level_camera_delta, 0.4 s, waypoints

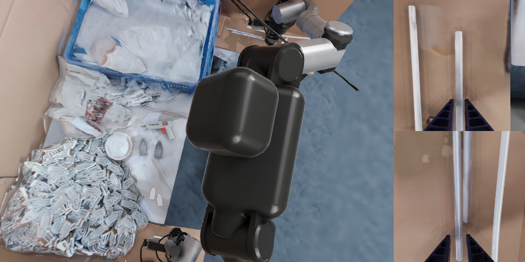R 324 1238 639, -15 98 11, 23 -7 97, 18. L -110 1244 -249, -32 95 1, 16 4 99, 13. Camera 1252, 0 99 16, 100 0 0

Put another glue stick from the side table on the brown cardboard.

R500499501500500500482 L500500500500501500499
